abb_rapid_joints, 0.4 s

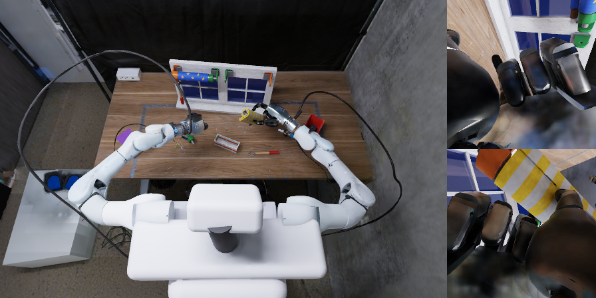R joints -39 -65 -37 -94 4 29 -4, 561 -129 228, 14 84 -53, -94 -7 -34, 40, tips -25 -136 245, -24 -190 246, -5 -142 145, 20 -138 143, 37 -147 131. L joints 40 73 26 -125 79 -29 -4, 527 158 184, 64 13 -75, 43 -88 21, 51, tips -47 136 233, -47 198 231, -20 155 132, 0 156 130, 15 166 116. Camera -180 -10 1308, 46 2 -89, 2 -100 -2
T_ROB_R: MoveAbsJ [-39.5,-65.1,-37.1,-93.8,4.0,29.0,-4.1], vmax, fine, tool0;
T_ROB_R: g_MoveTo 40.4;
T_ROB_R: Set_thumb [-24.9,-136.5,245.3];
T_ROB_R: Set_index [-24.2,-189.7,246.1];
T_ROB_R: Set_middle [-5.0,-142.1,144.8];
T_ROB_R: Set_ring [20.4,-138.0,143.3];
T_ROB_R: Set_little [36.7,-147.4,131.1];
T_ROB_L: MoveAbsJ [39.7,72.8,26.5,-124.9,79.1,-29.3,-4.2], vmax, fine, tool0;
T_ROB_L: g_MoveTo 50.9;
T_ROB_L: Set_thumb [-47.0,136.4,232.9];
T_ROB_L: Set_index [-46.9,197.8,230.8];
T_ROB_L: Set_middle [-19.7,154.6,132.4];
T_ROB_L: Set_ring [0.2,155.6,130.2];
T_ROB_L: Set_little [14.8,166.0,116.0];

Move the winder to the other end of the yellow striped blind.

T_ROB_R: MoveAbsJ [-36.3,-62.1,-38.2,-94.1,3.1,29.4,1.9], vmax, fine, tool0;
T_ROB_R: g_MoveTo 15.3;
T_ROB_R: Set_thumb [-25.1,-136.0,245.4];
T_ROB_R: Set_index [-24.3,-189.9,246.1];
T_ROB_R: Set_ring [20.5,-137.9,143.5];
T_ROB_L: MoveAbsJ [46.0,72.5,14.4,-128.3,72.1,-30.0,6.6], vmax, fine, tool0;
T_ROB_L: g_MoveTo 54.2;
T_ROB_L: Set_thumb [-46.9,136.6,232.9];
T_ROB_L: Set_index [-46.8,197.5,230.8];
